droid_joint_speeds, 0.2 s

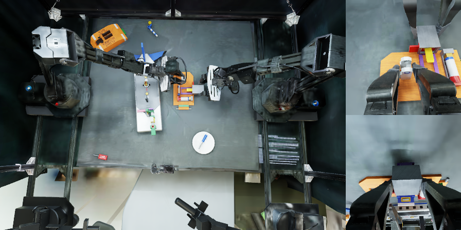R joints -11 -1 51 15 16 155, 44 -135 35, 0 39 -92, -100 -2 0, 40. L joints 13 24 30 25 -21 -16, 89 -50 48, 3 -83 -56, -100 -3 -1, 18. Camera -248 -16 963, 18 0 -98, 3 -100 0

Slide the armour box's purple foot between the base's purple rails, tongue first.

[0.01, 0.03, -0.09, -0.07, 0.06, 0.08, 1.00, 0.00, -0.01, 0.01, 0.00, -0.01, 0.00, 1.00]
